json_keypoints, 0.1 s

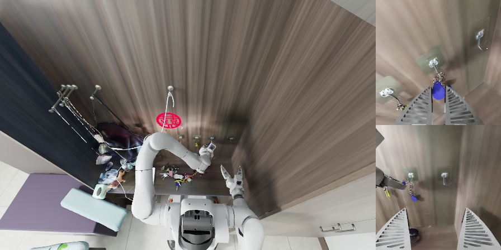R 360 -258 340, 94 0 -34, -1 -100 -3, 119. L 535 -112 335, 75 -20 -63, -48 -83 -30, 27. Camera -121 28 1446, 62 2 -79, 3 -100 -1
{"right": {"points": [247.2, -258.1, 380.1, 361.1, -189.1, 341.7, 359.2, -327.6, 337.4]}, "left": {"points": [445.2, -87.4, 410.4, 523.8, -131.1, 327.6, 546.2, -92.1, 341.6]}}

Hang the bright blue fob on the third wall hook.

{"left": {"points": [450.9, -90.7, 397.3, 530.3, -132.6, 314.9, 550.3, -98.0, 327.2]}}
